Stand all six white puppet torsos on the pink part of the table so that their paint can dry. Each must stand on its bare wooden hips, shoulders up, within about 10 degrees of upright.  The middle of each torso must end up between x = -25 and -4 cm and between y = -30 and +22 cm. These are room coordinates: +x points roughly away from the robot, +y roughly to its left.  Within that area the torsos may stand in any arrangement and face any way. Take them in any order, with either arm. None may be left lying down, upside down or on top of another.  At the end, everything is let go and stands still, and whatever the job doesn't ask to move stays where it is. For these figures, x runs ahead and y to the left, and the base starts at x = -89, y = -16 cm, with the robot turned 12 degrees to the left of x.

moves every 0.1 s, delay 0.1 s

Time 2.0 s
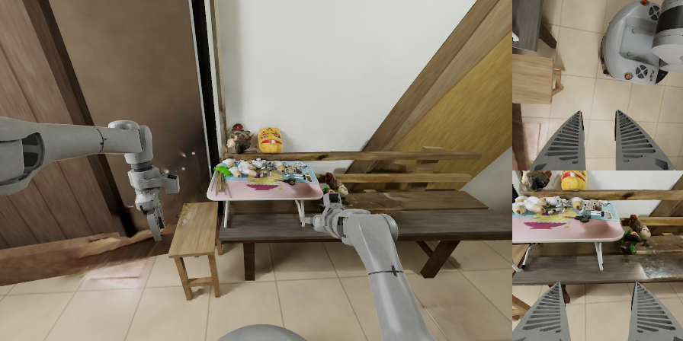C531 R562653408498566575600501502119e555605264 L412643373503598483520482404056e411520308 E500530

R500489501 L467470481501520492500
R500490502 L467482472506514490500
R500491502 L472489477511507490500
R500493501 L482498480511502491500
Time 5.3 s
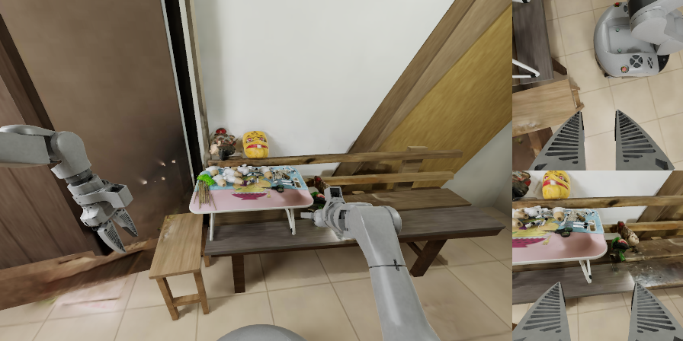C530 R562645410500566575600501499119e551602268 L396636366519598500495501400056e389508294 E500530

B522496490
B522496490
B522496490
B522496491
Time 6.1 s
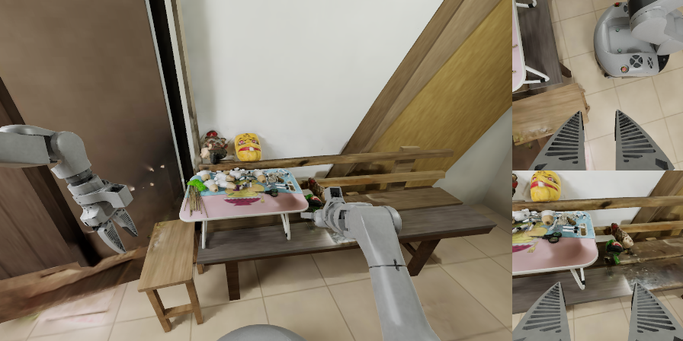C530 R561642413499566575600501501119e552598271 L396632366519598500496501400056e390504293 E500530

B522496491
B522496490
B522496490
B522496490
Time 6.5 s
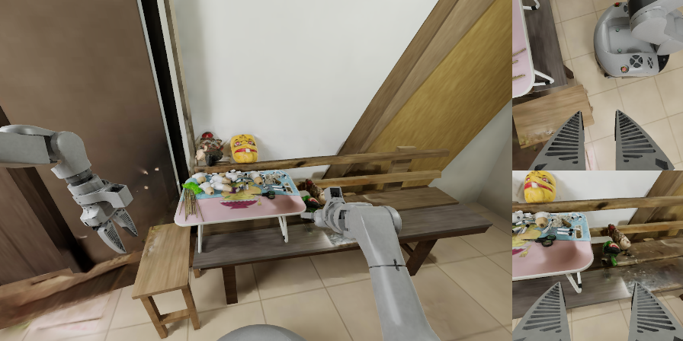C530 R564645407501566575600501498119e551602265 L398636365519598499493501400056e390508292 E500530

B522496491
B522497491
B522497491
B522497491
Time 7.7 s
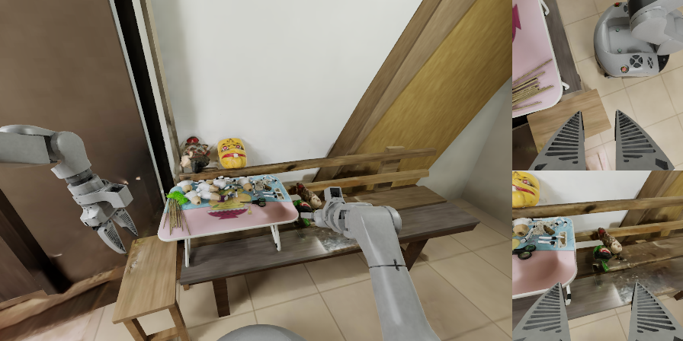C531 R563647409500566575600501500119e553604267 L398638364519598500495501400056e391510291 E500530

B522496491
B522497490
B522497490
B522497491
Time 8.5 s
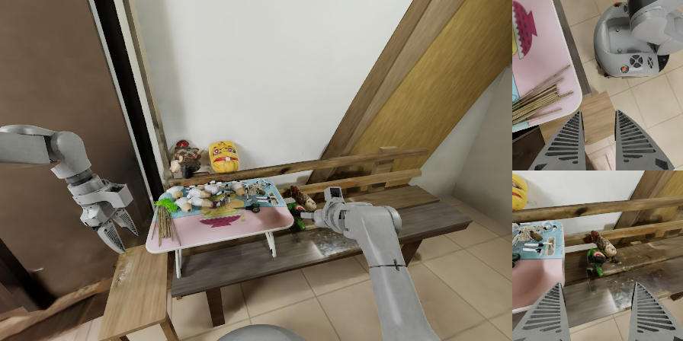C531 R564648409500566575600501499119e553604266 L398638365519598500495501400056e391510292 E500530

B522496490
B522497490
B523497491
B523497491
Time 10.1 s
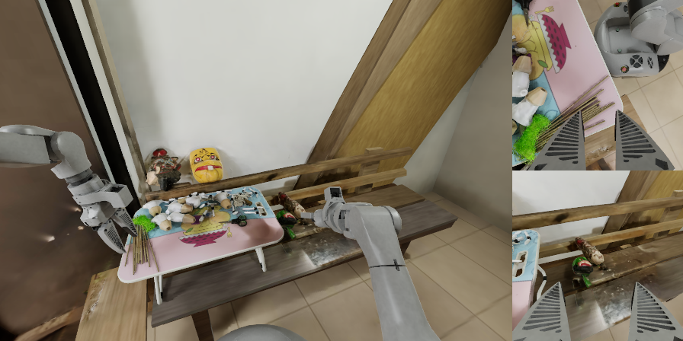C530 R563646409501566575600501498119e551603267 L397637367519598499494501400056e389509294 E500530

B523497491
B523497491
B522497490
B522496490
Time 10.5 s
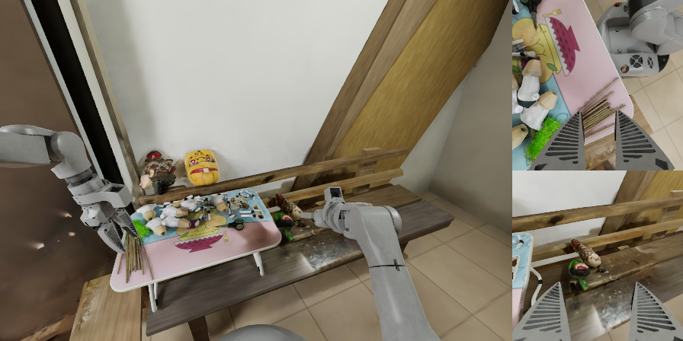C531 R562647408501566575600501498119e549603266 L396637365519598499494501400056e388509293 E500530

B522496490
B522496490
B522497491
B523497491
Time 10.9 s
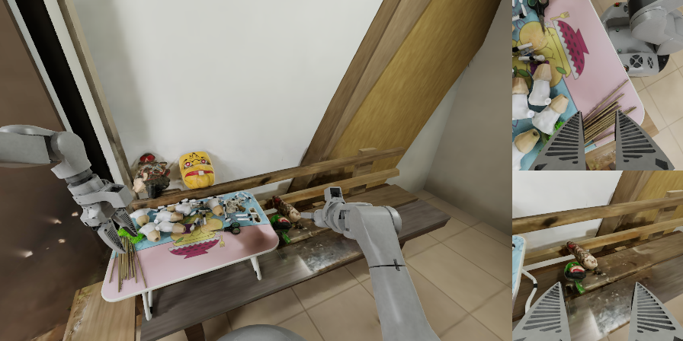C530 R562646410501566575600501498119e549603268 L395637368519598499494501400056e387508295 E500530

B523497491
B523497491
B523497491
B522496491
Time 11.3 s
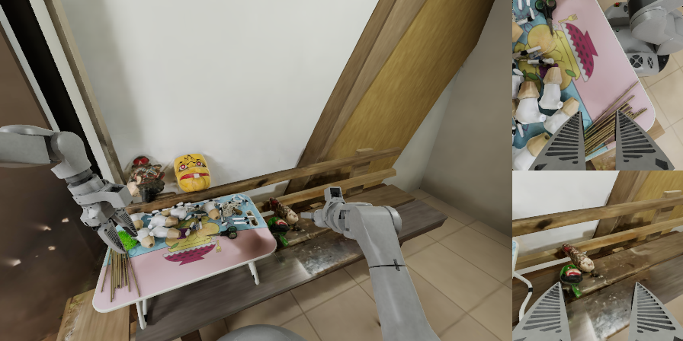C531 R563646411501566575600501498119e550603269 L396637369519598499494501400056e388509296 E500530

B522496490
B522496490
B522497490
B522497491
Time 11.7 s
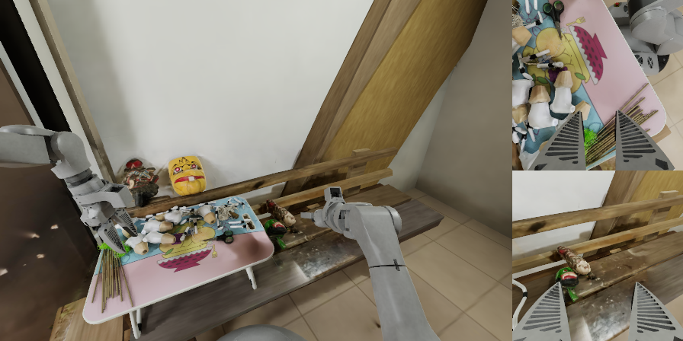C530 R562641409501566575600501498119e549598267 L396632367519598499494501400056e388504294 E500530

B522497491
B522497491
B522497491
B523497490
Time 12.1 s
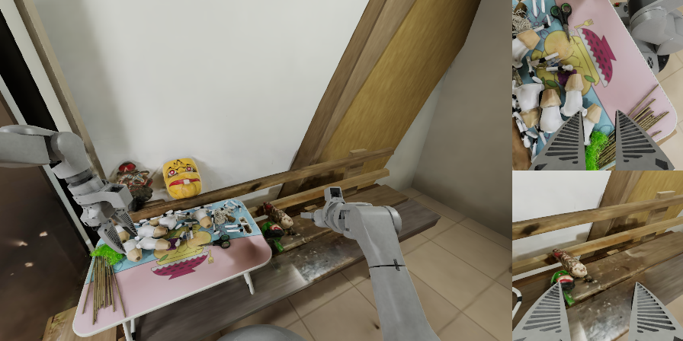C531 R560647408501566575600501498119e547604266 L394638366519598499493501400056e385510293 E500530

B523497490
B523497490
B522497491
B522496491
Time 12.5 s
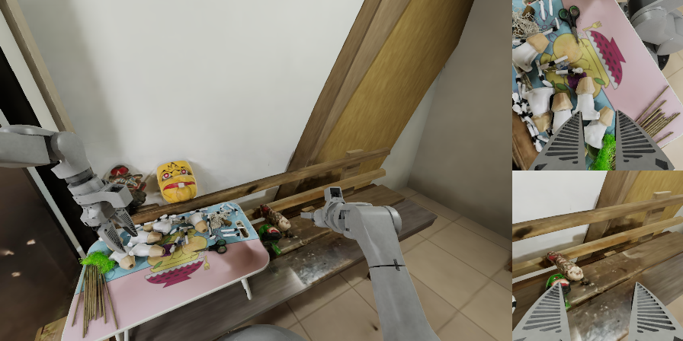C530 R565645410501566575600501498119e552601268 L399635368519598499493501400056e391507295 E500530

B522496491
B517497494
B513498496
B508499498
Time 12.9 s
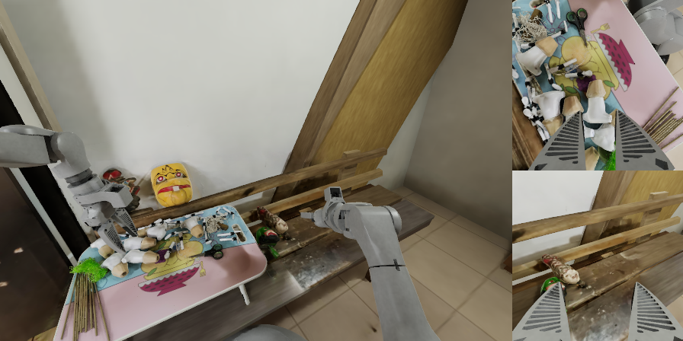C530 R565644406501566575600501498119e552601264 L399635364519598499494501400056e391507290 E500530

hold
hold
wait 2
L501505499
L502509499
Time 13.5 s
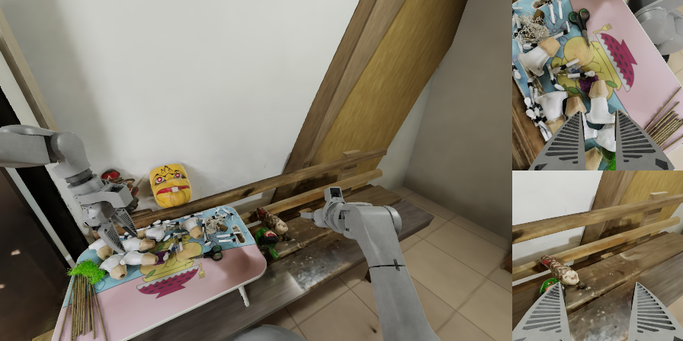C530 R565644405501566575600501498119e552601263 L399635363519598500494501400056e391507290 E500530

L504517497500500502500
L506522496
L505519495
L503515495500500502500
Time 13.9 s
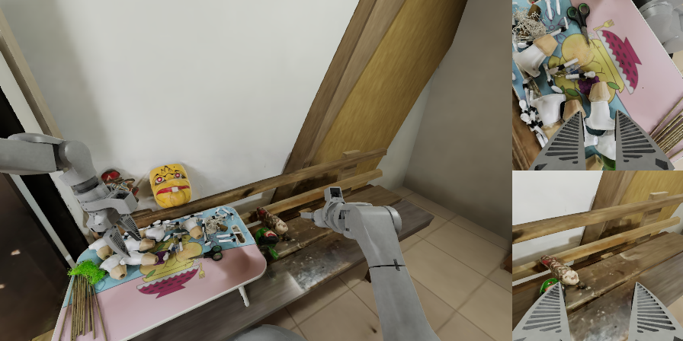C530 R565644405501566575600501498119e552601263 L401641363518598501494502400056e391508291 E500530

L501509497e504497504
L500503498e504497504
L500495506
L500497504
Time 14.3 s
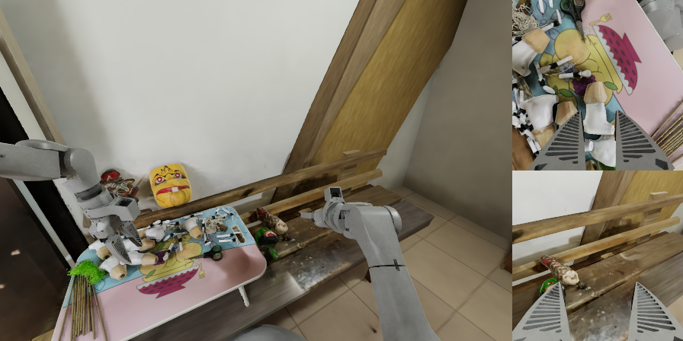C530 R565644405501566575600501498119e552601263 L401645361516599500494501400056e392508292 E500530

L500499502
hold
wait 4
L501503500
L502506500
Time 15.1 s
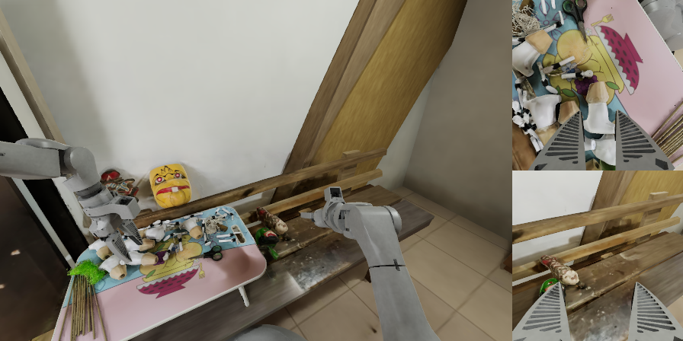C530 R565644405501566575600501498119e552601263 L401644362516599501494502400056e392508292 E500530

L502509499
L501510499
L501510499
L502510499
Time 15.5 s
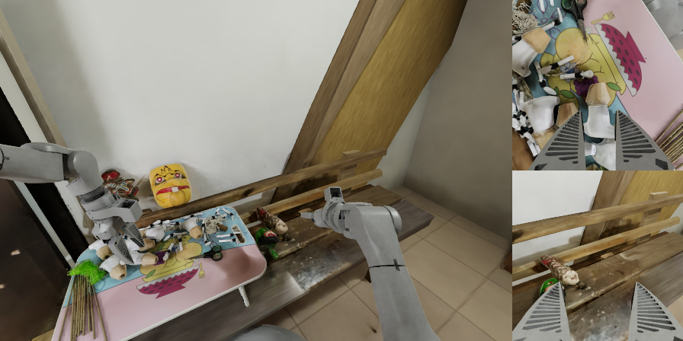C530 R565644405501566575600501498119e552601263 L402648362516599501494502400056e393510294 E500530

L502511499
L501511499
L501511499
L502510499
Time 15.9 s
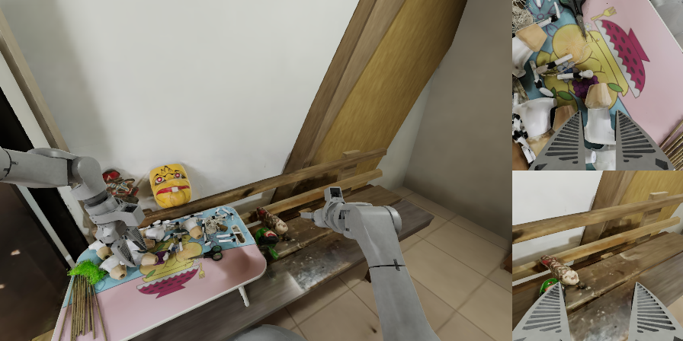C530 R565644405501566575600501498119e552601263 L402651362516599501494502400056e394511296 E500530

L501506498
L500505499
L501506500
L501506499
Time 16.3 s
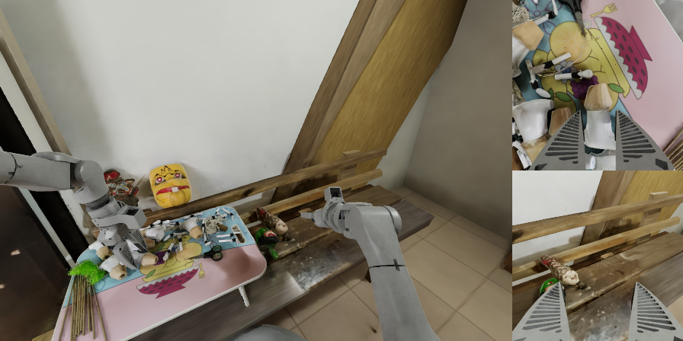C530 R565644405501566575600501498119e552601263 L403654362516599501494502400056e395513297 E500530

L501505499
L500503499500500500495
L500502499500500500495
L500501499500500500493
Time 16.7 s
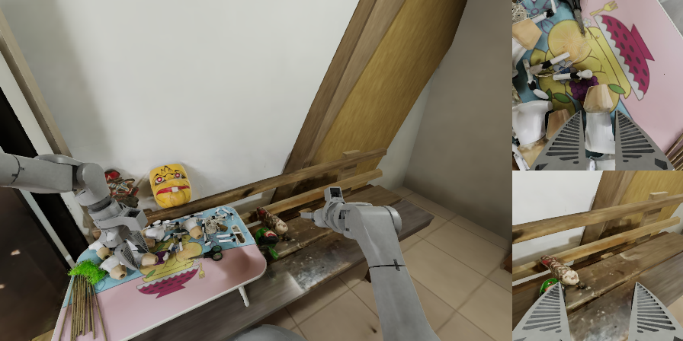C530 R565644405501566575600501498119e552601263 L403655362516599501494502400053e395513297 E500530

L500501499500500500493
L500501499500500500493
L500501499500500500493
L500501499500500500495
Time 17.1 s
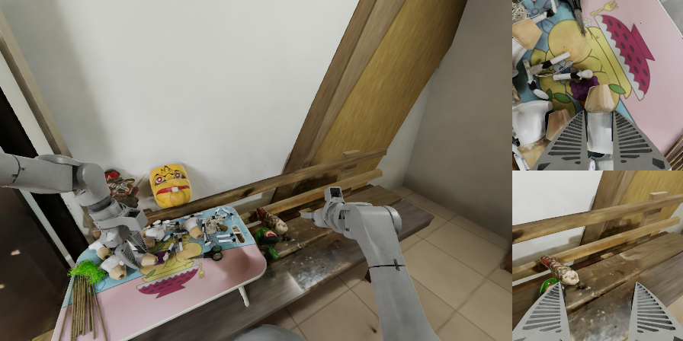C530 R565644405501566575600501498119e552601263 L403655362516599501494502400045e395513297 E500530

L499495499500500500495
L499490499500500500507
L499478500
L498470500501501501500
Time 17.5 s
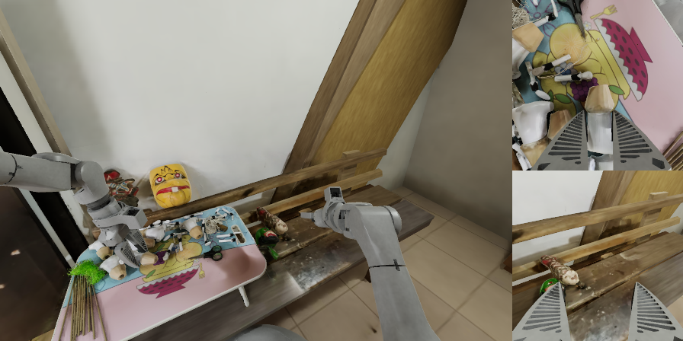C530 R565644405501566575600501498119e552601263 L404652361517599500494501400044e394511295 E500530

L510468504505510503500
L523469506508518506500
L540478508512523507500
L549486511515525506500
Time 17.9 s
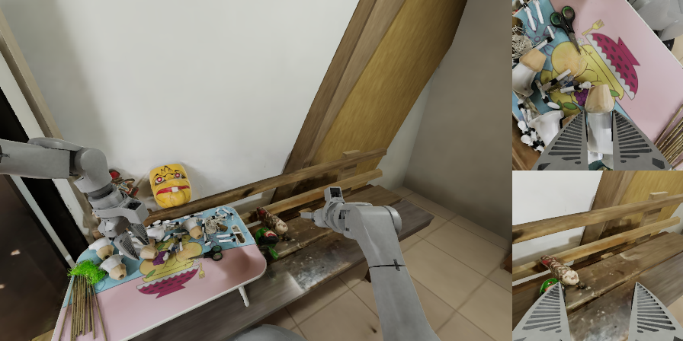C530 R565644405501566575600501498119e552601263 L411642363510599507472510405044e391505290 E500530

L552493508515526505500
L549496506516525506500
L547498504517524505500
L547497504517524504500
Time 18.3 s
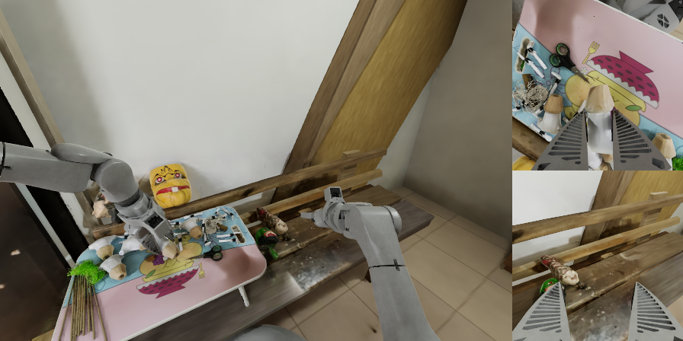C530 R565644405501566575600501498119e552601263 L429641365507597524441524423044e390503286 E500530

L545498503518523504500
L544498502519523503500
L544498501520522503500
L542499501520521503500
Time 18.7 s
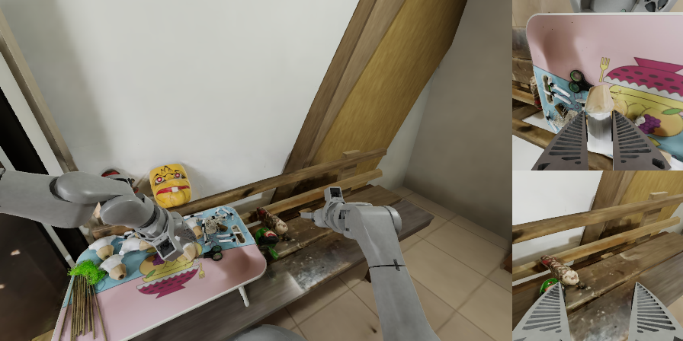C530 R565644405501566575600501498119e552601263 L447640367514588546418536456044e389506286 E500530

L543500498521520503500e499527505
L542501497522519503500e500533509
L541505492520518503500
L540505491521517504500
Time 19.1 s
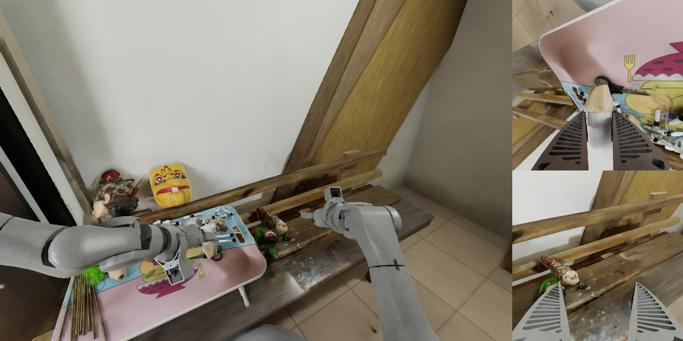C530 R565644405501566575600501498119e552601263 L464638369526570567408539495044e389517289 E500530

L540505492522516504500e515548521
L539507491522515505500e516553517
L535513486520513506500
L538511486520513506500
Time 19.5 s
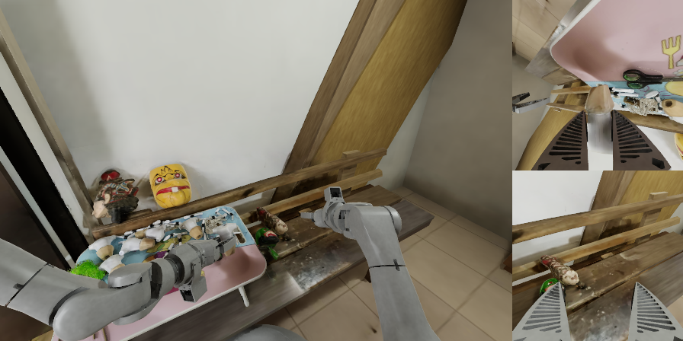C530 R565644405501566575600501498119e552601263 L481636368540546580409528529044e396534298 E500530

L536509488519511506500
L531510490517509506500
L522513491513507505500
L515514493511505504500
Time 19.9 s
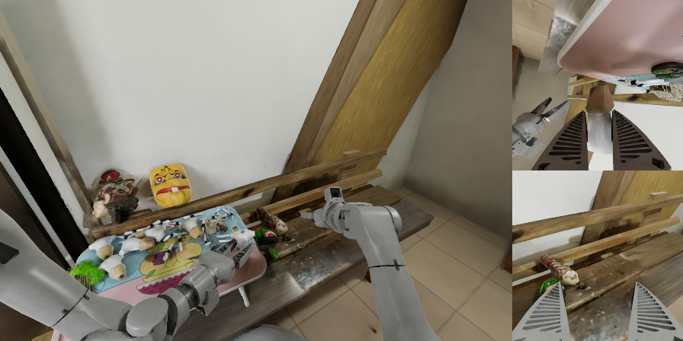C530 R565644405501566575600501498119e552601263 L494638365549527583413509548044e407551303 E500530

L508511495507503502500
L504509495503502501500
L502502498
hold
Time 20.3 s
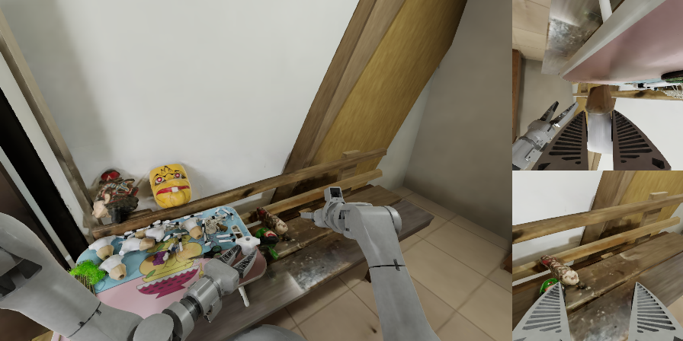C530 R565644405501566575600501498119e552601263 L497642364551522583415501552044e411558303 E500530

L501498500e497502497
L501498500e497502497
L499500498
hold
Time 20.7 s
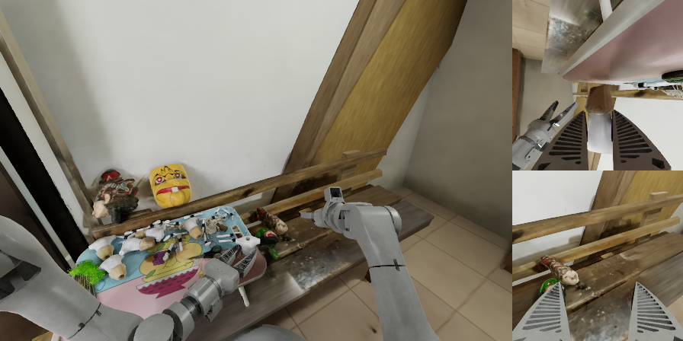C530 R565644405501566575600501498119e552601263 L497642364551521583415502552044e411559302 E500530

hold
hold
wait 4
L500502500500500498500
L500504500500500496500
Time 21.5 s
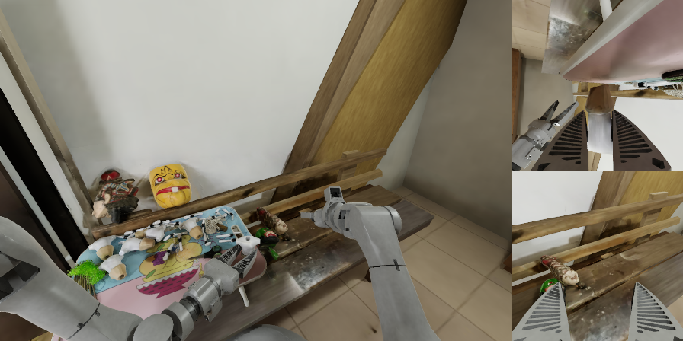C530 R565644405501566575600501498119e552601263 L497642364552520583415502552044e411560302 E500530

L498506499500500495500
L497507499500500495500
L498507500
L499506500
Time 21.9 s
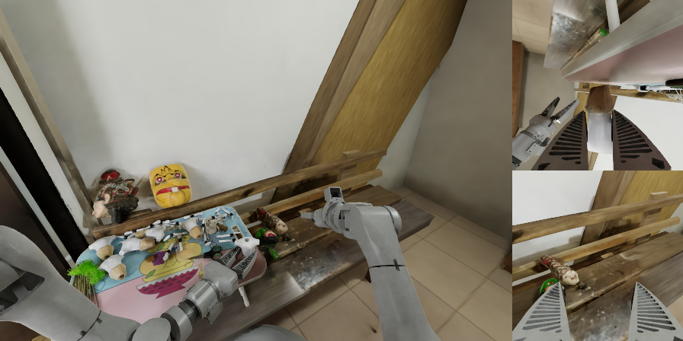C530 R565644405501566575600501498119e552601263 L497643364553517583415507553044e412563301 E500530

L499504500
L499504500
L499504501
L499504501
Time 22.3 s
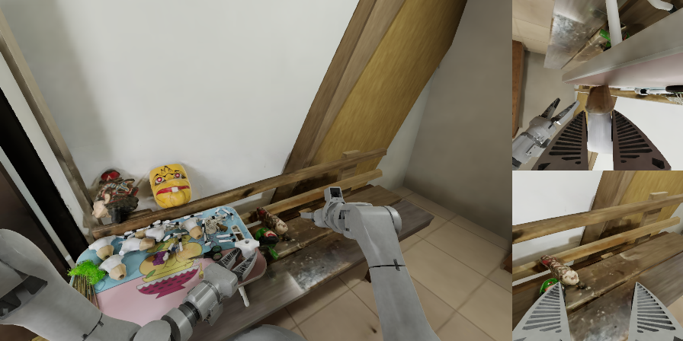C530 R565644405501566575600501498119e552601263 L497645364553517583416507553044e413564300 E500530

L498504501
L500500500
hold
hold
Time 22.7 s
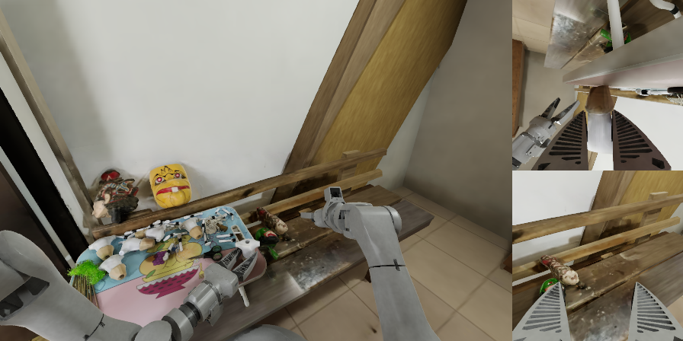C530 R565644405501566575600501498119e552601263 L498645364554517583416507553044e413565300 E500530

L498501501
L498501501500500500523
L498501500500500500523
L498500501500500500513
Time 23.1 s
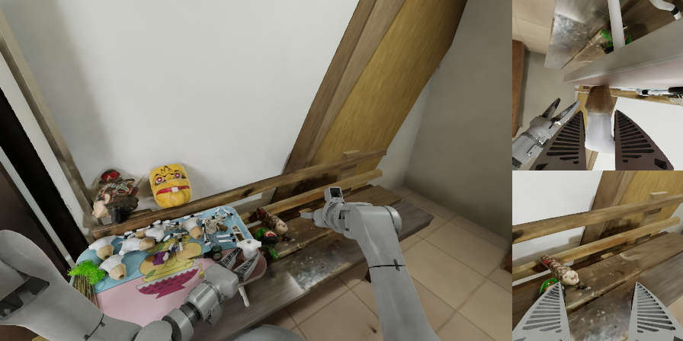C530 R565644405501566575600501498119e552601263 L498645363554517583416507553059e413565300 E500530

hold
hold
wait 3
L497499495
L494497491
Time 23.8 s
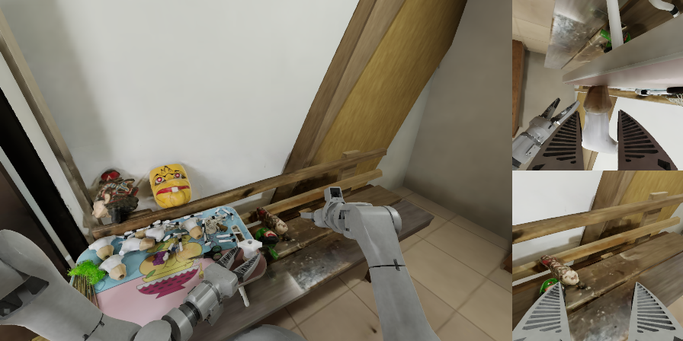C530 R565644405501566575600501498119e552601263 L497645363553517583416507553065e412564300 E500530

L490494482
L485492475
L479493478496497503500
L476495482491495506500
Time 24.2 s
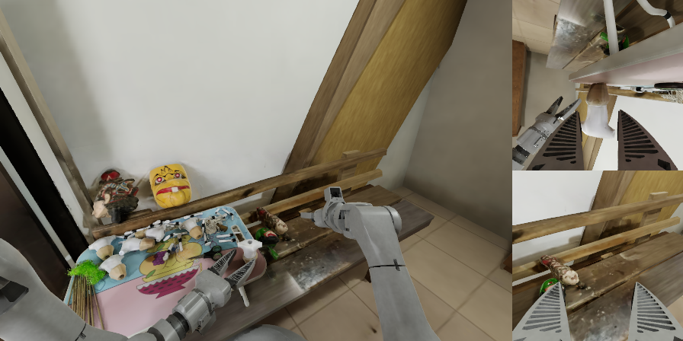C530 R565644405501566575600501498119e552601263 L492643356553519583415507553065e407561297 E500530

L465493498485492510495e461447488
L452494512480488514495e456431481
L449489519480485514493
L451485522481484514493
